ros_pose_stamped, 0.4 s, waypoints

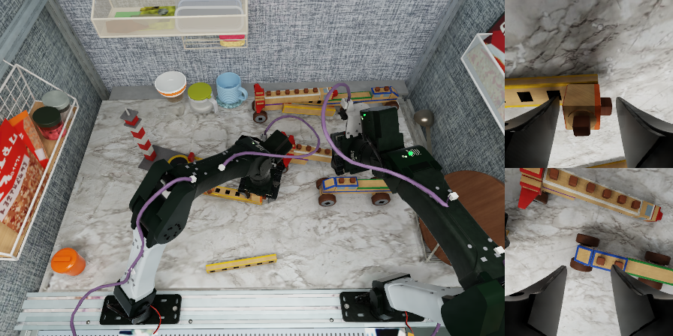R 321 -218 200, 68 19 -71, 26 -97 -1, 49. L 308 -2 32, 25 -6 -97, -27 -96 0, 61. Camera -117 3 859, 54 1 -84, -1 -100 -2
right_pose: {position: {x: 0.3208, y: -0.2181, z: 0.1996}, orientation: {x: -0.916, y: -0.121, z: -0.379, w: 0.053}}
right_gripper: {position: 0.0493}
left_pose: {position: {x: 0.3084, y: -0.0022, z: 0.0322}, orientation: {x: 0.982, y: -0.134, z: 0.129, w: 0.016}}
left_gripper: {position: 0.0607}

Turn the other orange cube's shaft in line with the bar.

right_pose: {position: {x: 0.3052, y: -0.2047, z: 0.1891}, orientation: {x: -0.903, y: -0.173, z: -0.383, w: 0.092}}
right_gripper: {position: 0.0375}
left_pose: {position: {x: 0.3065, y: -0.0015, z: 0.0588}, orientation: {x: 0.983, y: -0.127, z: 0.131, w: 0.016}}
left_gripper: {position: 0.0613}
